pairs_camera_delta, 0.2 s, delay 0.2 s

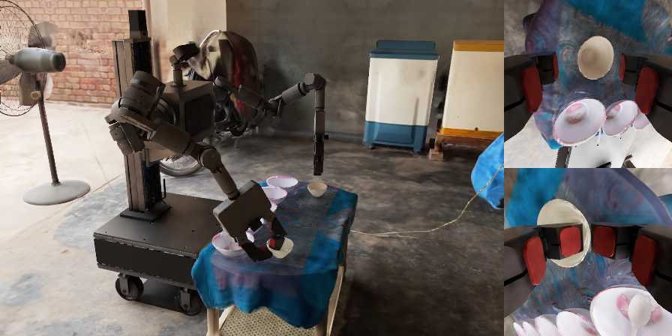R 72 309 1594, 45 76 48, -77 60 -23, 2. L 328 16 2194, -4 99 -12, -15 -13 -98, 106. Camera 878, 0 -94 -34

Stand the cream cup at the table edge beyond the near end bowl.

R: position x=-9 y=+0 z=+0 rotation rx=+0.9 ry=+0.0 rz=-0.1 grip=-2 | L: position x=-1 y=+2 z=+1 rotation rx=+0.2 ry=-0.2 rz=+0.3
